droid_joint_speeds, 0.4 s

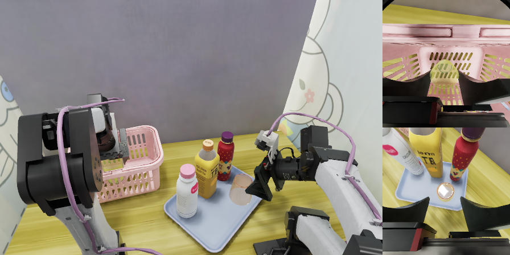R joints -21 35 25 -48 -54 -54, 175 -168 108, 58 64 -50, 75 -66 2, 87. L joints 4 88 59 -32 -1 -2, 342 255 86, 48 5 -87, 10 -99 1, 70. Camera -237 92 635, 79 -14 -60, -18 -98 0

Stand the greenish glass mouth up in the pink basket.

[0.26, -0.01, -0.29, 0.56, 0.15, 0.36, 0.00, -0.01, -0.01, -0.18, 0.24, -0.01, 0.00, 0.66]
